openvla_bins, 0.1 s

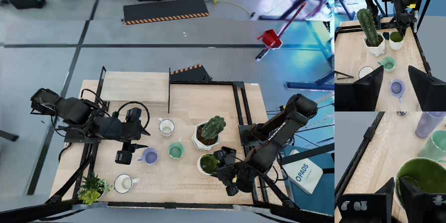R 213 293 742, -65 39 65, -25 -92 30, 8. L -77 104 569, 73 35 59, -13 91 -38, 39. Camera 932, 0 -41 -91

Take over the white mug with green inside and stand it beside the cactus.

128 131 134 128 128 128 0 128 128 128 128 128 128 129
